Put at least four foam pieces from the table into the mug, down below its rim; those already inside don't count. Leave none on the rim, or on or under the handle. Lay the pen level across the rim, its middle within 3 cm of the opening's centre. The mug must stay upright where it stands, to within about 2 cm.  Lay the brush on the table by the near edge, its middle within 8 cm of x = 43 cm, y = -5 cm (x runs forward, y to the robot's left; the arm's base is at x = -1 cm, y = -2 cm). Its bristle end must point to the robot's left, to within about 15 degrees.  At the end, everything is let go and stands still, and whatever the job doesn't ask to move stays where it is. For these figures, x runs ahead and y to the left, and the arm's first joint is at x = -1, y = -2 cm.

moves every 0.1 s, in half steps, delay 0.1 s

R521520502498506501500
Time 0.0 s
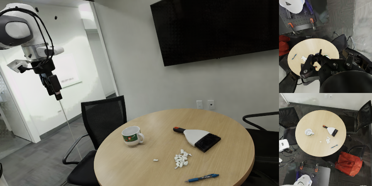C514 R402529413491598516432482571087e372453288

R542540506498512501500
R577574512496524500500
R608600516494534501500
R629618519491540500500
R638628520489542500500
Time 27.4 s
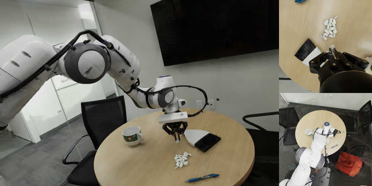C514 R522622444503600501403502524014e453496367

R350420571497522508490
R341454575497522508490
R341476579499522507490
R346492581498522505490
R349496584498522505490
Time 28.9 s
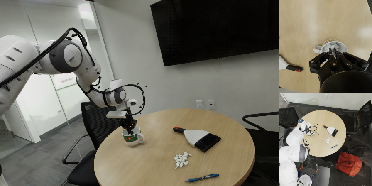C514 R458622479501600499414502551014e427489386

R503520531
R502510530
R501510526
R499512522
R499516518501500502514
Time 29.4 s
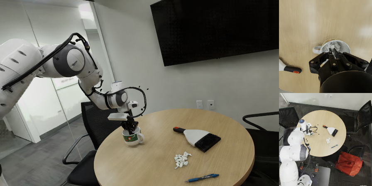C514 R459625480501600500414501552014e428493387

R500518515501500502513
R502512510501500502513
R503504507501500502505
R502498505
R502496505
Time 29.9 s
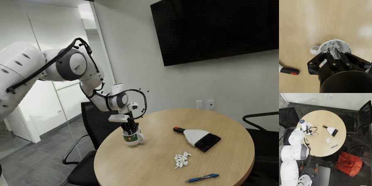C514 R458628482501600500415501552027e428496389

R502494504
R502496504
R501496502
hold
hold
hold
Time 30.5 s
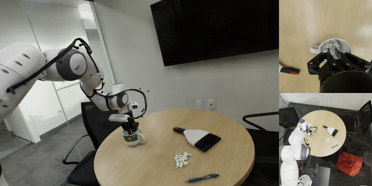C514 R459627483500600501415500552027e428496389

hold
R501474497
R502448499
R506406489
R511370475498502501500
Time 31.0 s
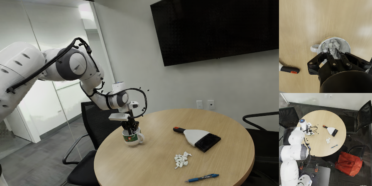C514 R459625483500600501414500552027e428494388

R537388431498508501500
R560424384498514501500
R578468345498518501500
R586500328498520501500
R582510330501520502500
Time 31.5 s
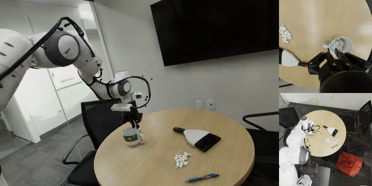C514 R471611472500600499418501558027e430483380

R576512337503520501500
R573506343504518500500
R572502346504518498500
R571502348504518498500
R569502349504518498500
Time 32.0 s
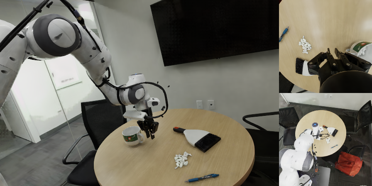C514 R491616444500600498427501568027e437477370

R570506353504520498500
R571510355504520498500
R561528370504520498500
R553544387504518498500
R529554422504514500500
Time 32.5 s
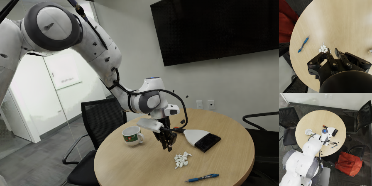C514 R508620417500600498436501577027e443476362

R515560454504510500500
R500546480504506498500
R495528498
R495512504
R496502506
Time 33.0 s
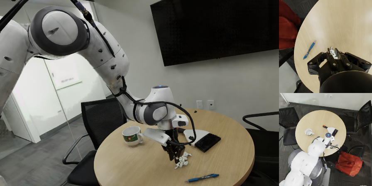C514 R511629408499600498441501580027e448479360

R498498505
R498500505
R495504504
R493508503
R491508500
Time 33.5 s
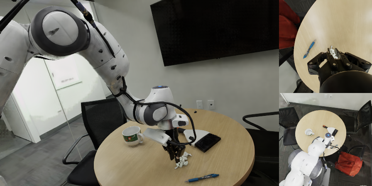C514 R512628409500600499440501580027e448479360

R491506500
R493504499
R493502499
R493502499
R493502499
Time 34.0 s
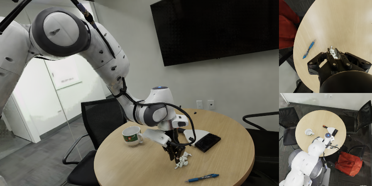C514 R512629409500600499440501580027e448480360

R493502499
hold
hold
hold
hold
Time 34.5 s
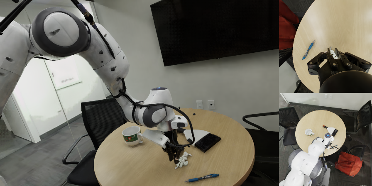C514 R511630409500600500441500581027e448480360

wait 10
R498522501
R496546502
R496546502
R499542503
R503530503
R507518506
R507512506
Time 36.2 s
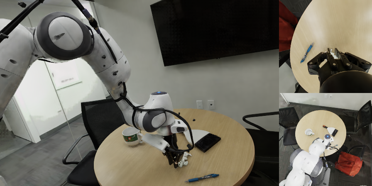C514 R509634408500600500441500581027e449482361

R509512505
R507512506
R507510506
R506516504
R503520503
R503520501
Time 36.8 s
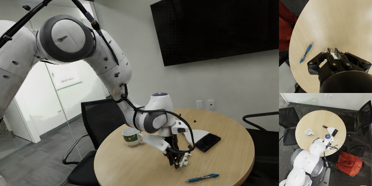C514 R510636409500600500441500581027e450484362

R500518500
R502514499
R502510499
R502506499
R502504499
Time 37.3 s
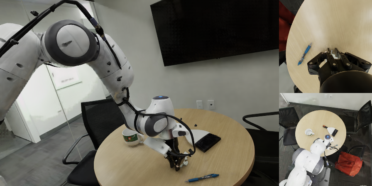C514 R510639409500600500441500581027e451486362

hold
hold
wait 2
R499498498500500500472
R499498498500500500472
R499498498500500500475
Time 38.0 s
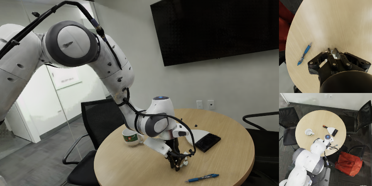C514 R510640409500600500441500581019e452487362

R499498498500500500486
R499498498500500500493
R499498498500500500493
R499498498500500500493
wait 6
R493470505500504500493
R490440511500508500494
R474394531500514500494
R457356545499520503494
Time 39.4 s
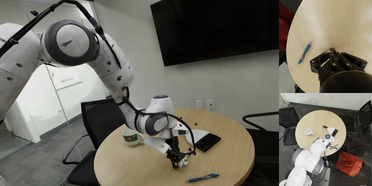C514 R511637410501600501443500582006e450485363

R429344571497526503494
R408346589498530505494
R388380609498532505494
R380414619498532505494
R378452624498530505494
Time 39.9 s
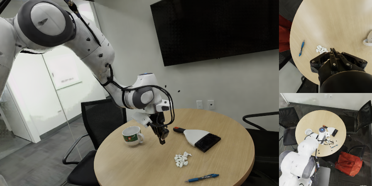C514 R500613429502600501456500590006e437472364

R382478629498530505494
R390490636498530505494
R397496642498528505494
R402500649498528505494
R403506652495528504494
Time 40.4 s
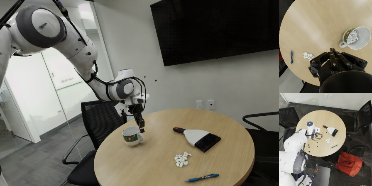C514 R477607455502600502472499596006e425472373

R411522649495528504494
R414534646497528503494
R440572612498522505494
R464606577498514505494
R490614542496508506494
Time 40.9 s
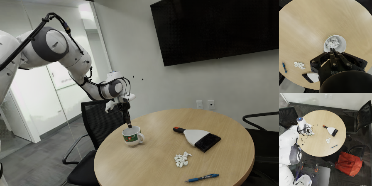C514 R459611479502600501486499599006e419481385

R506606524497506503494
R512570521
R507534521
R501510522
R498498521
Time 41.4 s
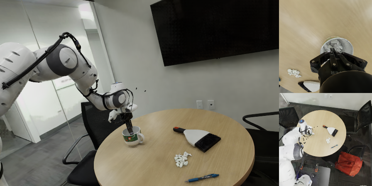C514 R459626481502600499488501599006e420493391

R497498517
R494502511
R494508507500502504514
R497514503499500503514
R498512501499498503513
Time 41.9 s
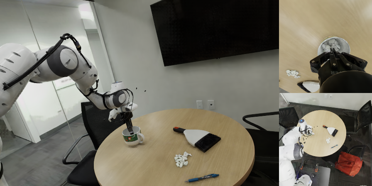C514 R459626483501600501490500599011e420494392

R499508498
hold
hold
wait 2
R500472500
R499446498
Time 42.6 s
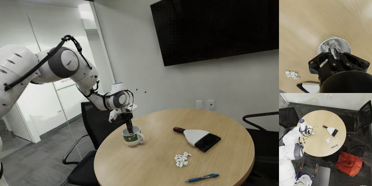C514 R458627483501600501490500599019e420494392

R512404488498500501500
R522368475498502501500
R560388438498510501500
R591426405499518503500
R615472375497522503500
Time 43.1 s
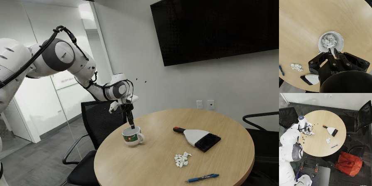C514 R465612483502600501493499600019e420488389

R625504362497524503500
R624514364499524503500
R620514375501524502500
R616510383503524501514
R616508387503524501514
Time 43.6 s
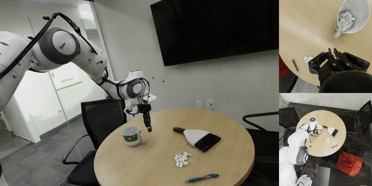C514 R492614460500600498509502600020e430485382

R617508389504524500511
R621512392504524500500
R623520393504526500500
R625528397502526499500
R618548411502524499500
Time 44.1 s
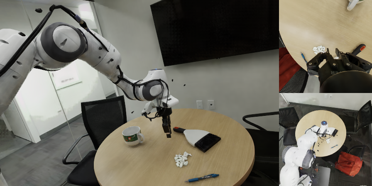C514 R516615438499600499526501596033e439486375

R609566425502524499500
R579576452502518499500
R553576472502514499500
R530554493502508499500
R518530505
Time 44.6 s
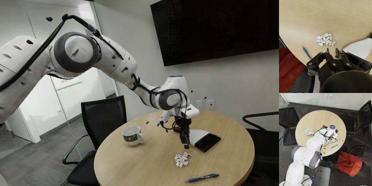C514 R532626425499600499539502592033e448494372

R513510510
R511500506
R508498503
R506500499
R504506498
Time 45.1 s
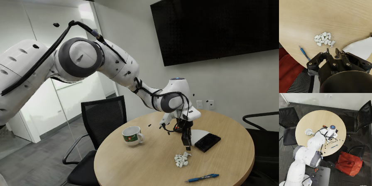C514 R533628426499600499539501592033e450498373

R503510497
R501510497
R500508500
R499504503
hold
